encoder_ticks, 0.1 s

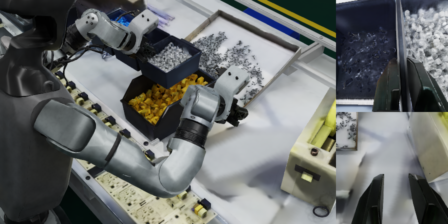R joints -53 -44 7 -6 87 64 -46, 392 -171 207, 79 3 -61, 3 -100 0, 27. L joints -60 40 -15 -2 -97 64 72, 388 150 196, 74 8 -67, 2 -99 -10, 10. Camera -210 -664 889, 47 58 -67, 78 -63 0
1444,1544,2123,1985,3034,2775,1526,27,1365,2507,1874,2024,948,2776,2863,10

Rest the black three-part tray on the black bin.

1444,1544,2123,1985,3034,2775,1526,28,1302,2371,1784,2075,957,2738,2965,0
